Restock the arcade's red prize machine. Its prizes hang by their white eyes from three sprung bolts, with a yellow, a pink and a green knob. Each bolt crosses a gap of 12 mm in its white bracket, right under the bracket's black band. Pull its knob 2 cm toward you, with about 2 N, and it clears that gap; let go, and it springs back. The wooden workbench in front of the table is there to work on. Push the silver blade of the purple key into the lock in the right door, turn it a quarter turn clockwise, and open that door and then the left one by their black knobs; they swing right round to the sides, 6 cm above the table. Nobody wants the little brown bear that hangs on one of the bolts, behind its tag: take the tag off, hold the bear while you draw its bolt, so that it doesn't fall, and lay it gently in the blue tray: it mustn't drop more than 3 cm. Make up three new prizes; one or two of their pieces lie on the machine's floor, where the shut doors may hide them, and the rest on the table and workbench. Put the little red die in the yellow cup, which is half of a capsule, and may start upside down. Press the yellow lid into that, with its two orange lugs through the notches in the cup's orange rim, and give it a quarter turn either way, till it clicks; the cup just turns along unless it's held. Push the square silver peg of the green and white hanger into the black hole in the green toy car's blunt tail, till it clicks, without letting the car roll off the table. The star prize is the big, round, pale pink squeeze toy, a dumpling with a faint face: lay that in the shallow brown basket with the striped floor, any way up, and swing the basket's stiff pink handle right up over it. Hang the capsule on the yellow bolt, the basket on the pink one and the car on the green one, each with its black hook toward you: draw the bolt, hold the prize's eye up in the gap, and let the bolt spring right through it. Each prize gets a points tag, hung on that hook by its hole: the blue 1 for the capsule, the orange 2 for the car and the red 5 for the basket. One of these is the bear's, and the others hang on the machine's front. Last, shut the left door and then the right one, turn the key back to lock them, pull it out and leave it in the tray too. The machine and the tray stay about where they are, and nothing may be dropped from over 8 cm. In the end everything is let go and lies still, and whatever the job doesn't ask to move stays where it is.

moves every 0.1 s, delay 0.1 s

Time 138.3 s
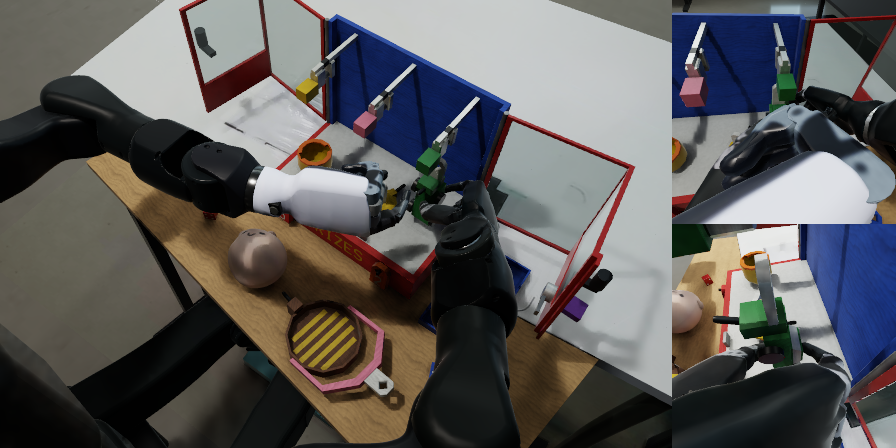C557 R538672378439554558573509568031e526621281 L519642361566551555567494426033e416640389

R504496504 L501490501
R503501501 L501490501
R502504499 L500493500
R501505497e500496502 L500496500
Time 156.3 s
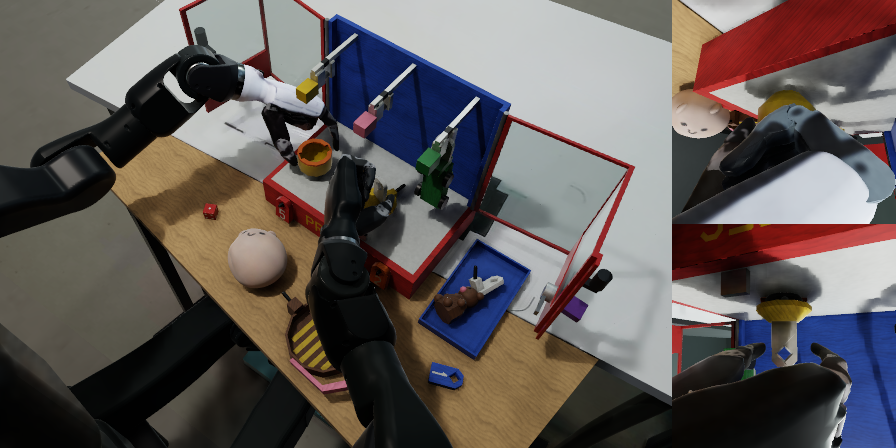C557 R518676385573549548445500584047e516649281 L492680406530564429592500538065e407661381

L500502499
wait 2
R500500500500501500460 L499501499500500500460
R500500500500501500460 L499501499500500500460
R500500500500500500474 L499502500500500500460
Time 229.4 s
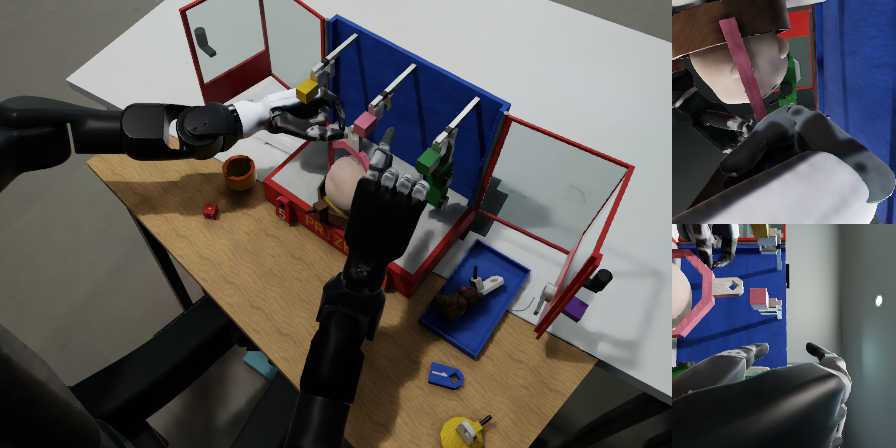C557 R517636371516499599500400499039e488680275 L505663402577484438560487579000e393652393

L506499504
L505500503
L503501500
L502501499
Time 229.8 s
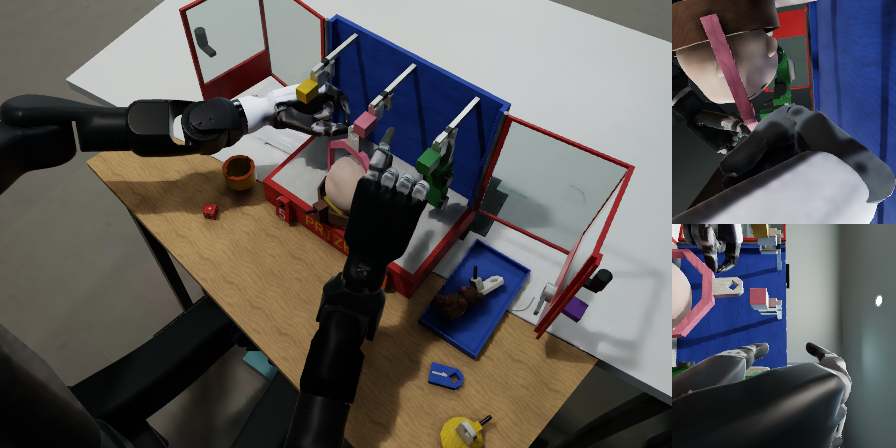C557 R517636371516499599500400499039e488680275 L507662404577484438560486579000e395651393

hold
hold
L500502499
L500502499
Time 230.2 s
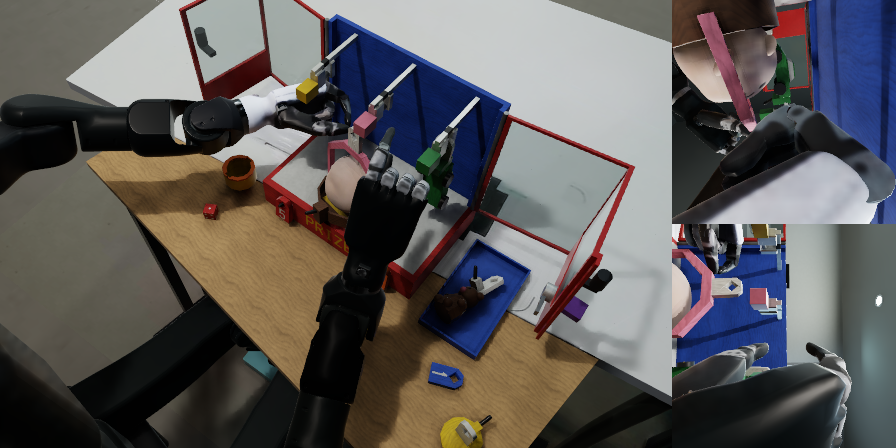C557 R517636371516499599500400499039e488680275 L507662404577484438560486579000e396651393

hold
hold
hold
hold
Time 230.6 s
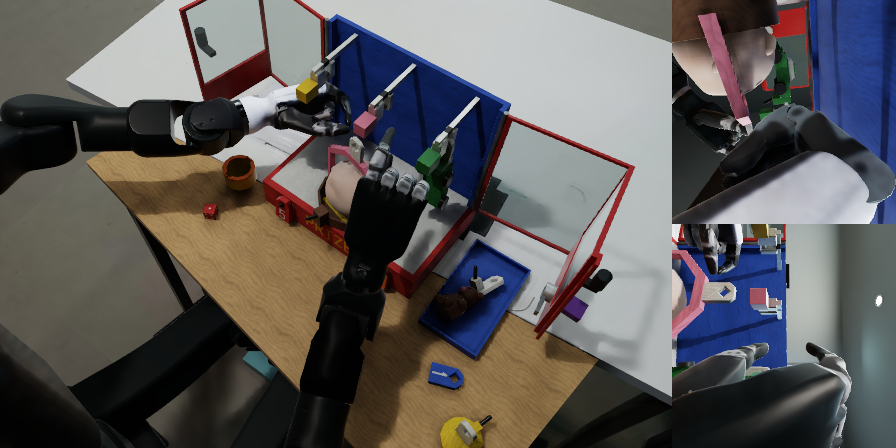C557 R517636371516499599500400499039e488680275 L507662404577483438560487579000e396651393

hold
L493502506500500500531
L487503511500500500531
L483506513500501500518
L482507514500501501505
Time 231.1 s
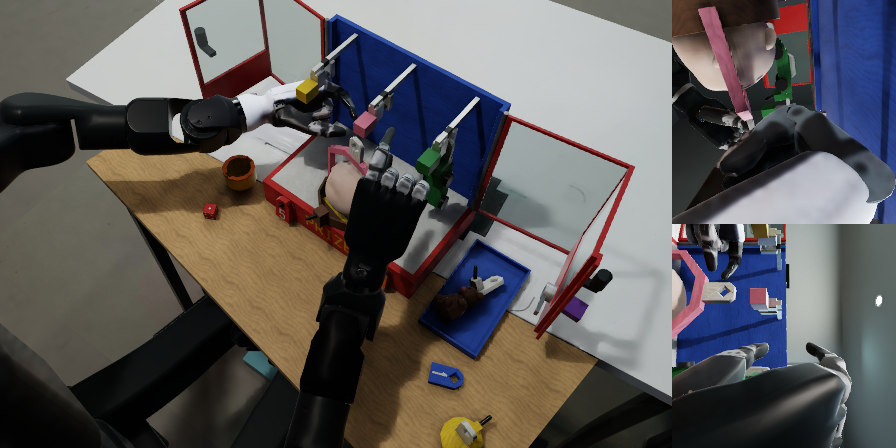C557 R517636371516499599500400499039e488680275 L505661404576482437561485578023e395651393

L485511508499503501500
L488511503499506501500
L490512499499508501500
L491511499499508501500
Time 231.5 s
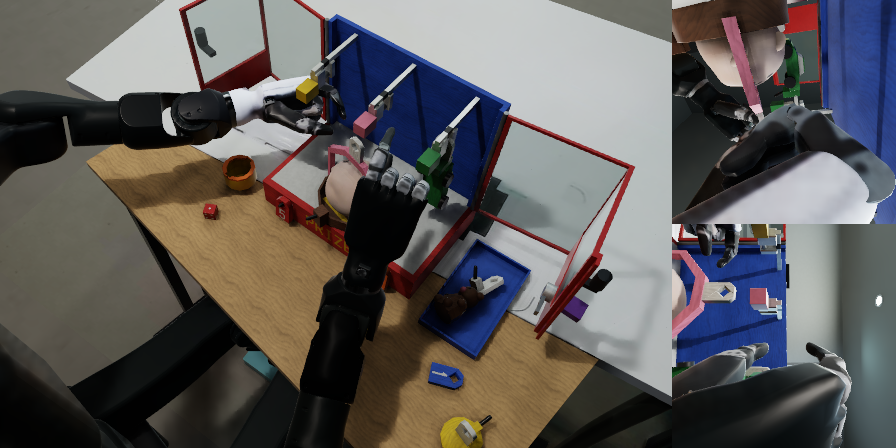C557 R517636371516499599500400499039e488680275 L501663406571482431567485573024e392651394

L494509501499504501500
L495508500500503501500e499509495
L494508497500505501500e500510494
L495509498498505501500
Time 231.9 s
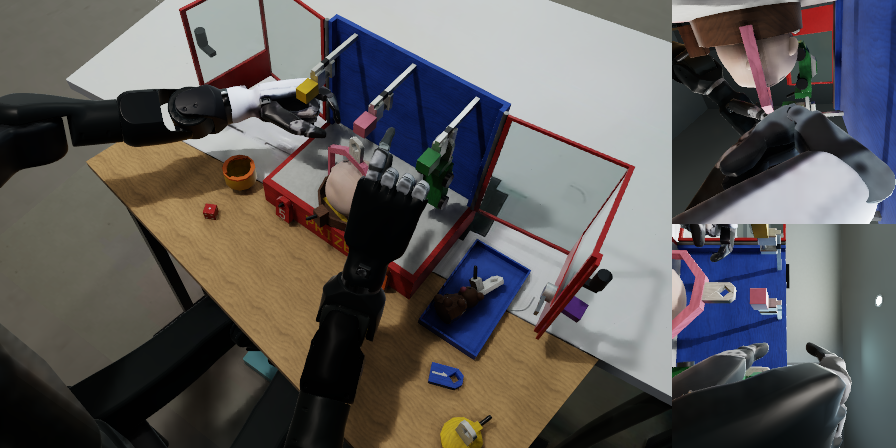C557 R517636371516499599500400499039e488680275 L499664406565482426573485567024e392652393

L495511498498505501500
L495508497499506501500
L496506498499505501500
L498504500e502507495
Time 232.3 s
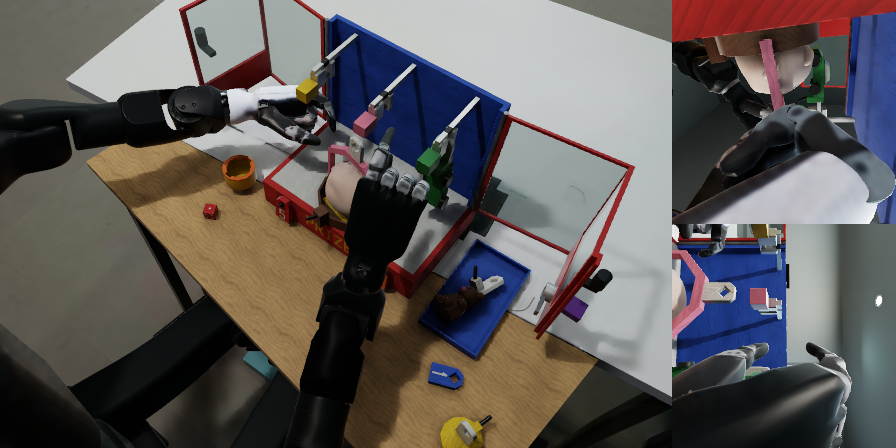C557 R517636371516499599500400499039e488680275 L497668405559482421578487561024e393653392

L499503500e500508496
L500502499
L498506498
L498506498
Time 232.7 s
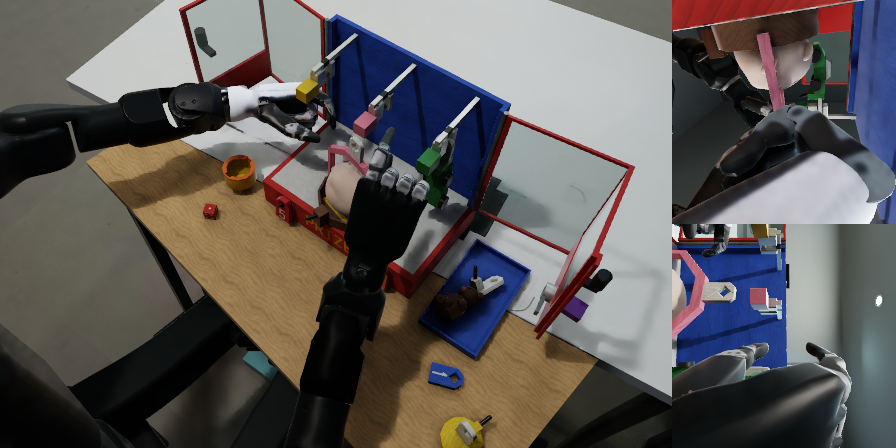C557 R517636371516499599500400499039e488680275 L497666405558481421578487561024e394654391

L499504500
hold
hold
hold
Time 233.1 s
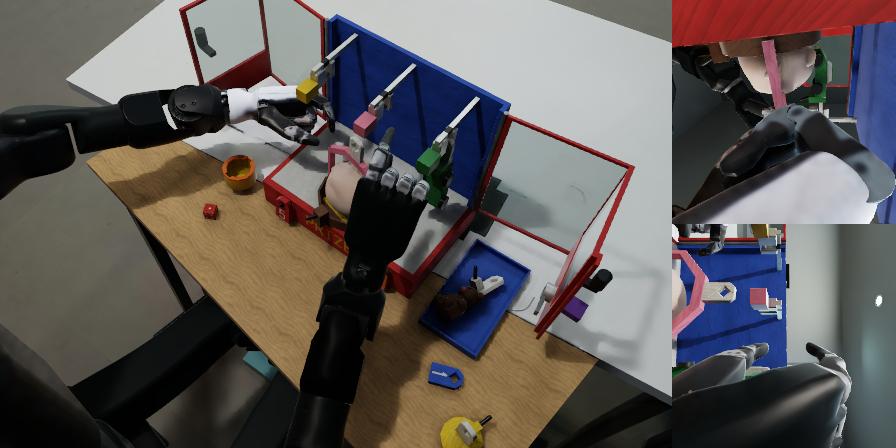C557 R517636371516499599500400499039e488680275 L497668405558482421579487560024e394655391

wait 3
L504498495
L507497490
L507496489
L506497490
L506498492e502507495
